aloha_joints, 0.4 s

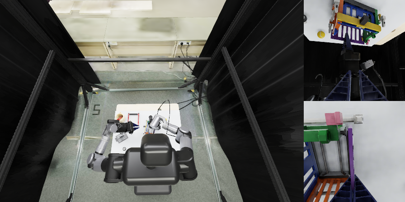R joints -52 -22 60 -78 -49 83 -17, 314 -48 78, 0 0 -100, -21 -98 0, 4. L joints -6 45 -8 -108 90 68 -27, 313 120 228, 14 -75 -65, 97 23 -5, 16. Camera 40 -1 1440, 42 -1 -91, -2 -100 1
[-0.106, 0.780, -0.146, -1.884, 1.567, 1.184, -0.468, 0.15, -0.915, -0.378, 1.047, -1.362, -0.863, 1.444, -0.293, 0.04]

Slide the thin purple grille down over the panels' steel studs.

[-0.106, 0.780, -0.146, -1.884, 1.567, 1.184, -0.468, 0.15, -0.921, -0.372, 1.048, -1.353, -0.863, 1.443, -0.298, 0.00]
